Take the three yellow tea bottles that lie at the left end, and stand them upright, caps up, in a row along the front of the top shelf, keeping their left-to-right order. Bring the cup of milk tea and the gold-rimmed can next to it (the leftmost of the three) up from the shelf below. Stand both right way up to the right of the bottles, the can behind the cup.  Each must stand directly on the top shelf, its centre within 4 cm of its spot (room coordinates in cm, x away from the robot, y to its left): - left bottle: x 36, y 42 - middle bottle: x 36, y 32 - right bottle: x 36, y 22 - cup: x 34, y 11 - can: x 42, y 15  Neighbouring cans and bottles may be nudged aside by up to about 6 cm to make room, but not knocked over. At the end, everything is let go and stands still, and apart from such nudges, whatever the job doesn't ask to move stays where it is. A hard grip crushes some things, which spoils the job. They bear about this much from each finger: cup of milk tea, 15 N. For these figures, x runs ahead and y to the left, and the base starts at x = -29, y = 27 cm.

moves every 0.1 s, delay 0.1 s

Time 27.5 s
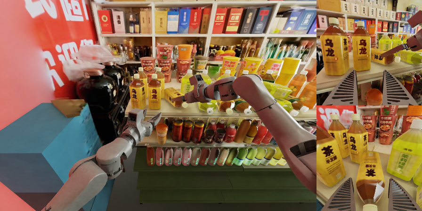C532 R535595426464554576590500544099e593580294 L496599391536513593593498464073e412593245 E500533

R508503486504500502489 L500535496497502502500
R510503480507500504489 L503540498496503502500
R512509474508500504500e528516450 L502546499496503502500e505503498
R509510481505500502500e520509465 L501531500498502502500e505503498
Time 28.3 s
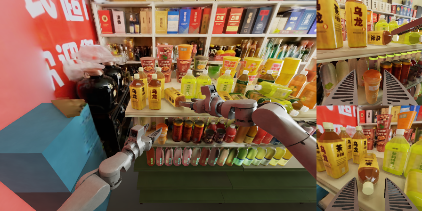C532 R542594413460536585590499543077e606587269 L498624390543519589590498457073e413594244 E500533

R505510482505499503490 L500530500498502502500
R507505480507500504490 L503537500497503502500
R507510477507500504500 L502541501497503502500
R504509482505499503500 L502529500498502501500
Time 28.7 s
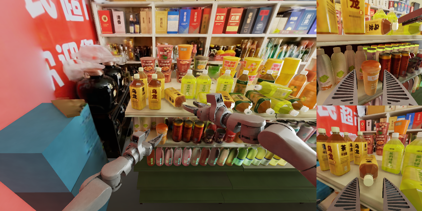C532 R545595407459525588590499543066e609590254 L499635391546521586589499454073e414594247 E500533

R505508486504500502490 L501525500498502501500
R506505488504500502490 L502525499498502502500
R504505488504500502500 L501524499498502502500
R504504490503500501500 L501521499
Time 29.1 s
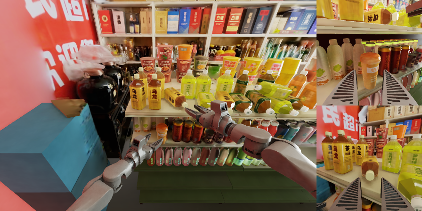C532 R546597401458518589590499543056e609590244 L500644392548523585587499451073e415595250 E500533

R503504491502500501500 L500518499e507504500
R503503493502500501500 L501516498498501501500
R502502495 L501514498
R502501496502500501500 L500514498
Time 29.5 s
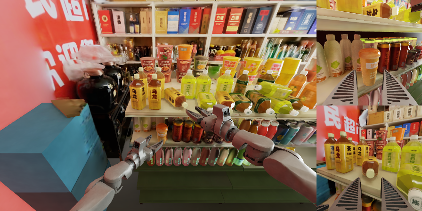C532 R547598399458514589590499543056e608591240 L500648392549523584587499450073e417596251 E500533

R502501495e495503492 L501513497498501501500
R502502495 L501513497
R502502495501500501500 L500514497
R500501496 L500512497
